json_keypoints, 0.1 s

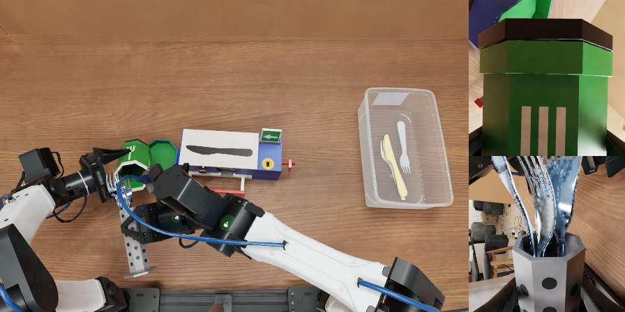R 149 166 223, -9 85 -51, 29 -47 -83, 37. L 310 224 115, 49 -79 -35, 68 9 73, 72. Camera 53 -32 861, 35 1 -94, -1 -100 -1
{"right": {"points": [160.0, 63.2, 285.0, 141.3, 178.9, 247.0, 157.7, 152.3, 199.9]}, "left": {"points": [250.6, 319.7, 157.5, 341.0, 228.7, 148.7, 278.6, 220.1, 81.1]}}

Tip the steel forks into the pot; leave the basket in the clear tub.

{"right": {"points": [159.3, 62.9, 283.6, 146.0, 170.3, 230.8, 151.8, 161.0, 214.1]}, "left": {"points": [255.9, 319.2, 172.1, 330.0, 223.1, 153.5, 298.0, 220.1, 113.3]}}
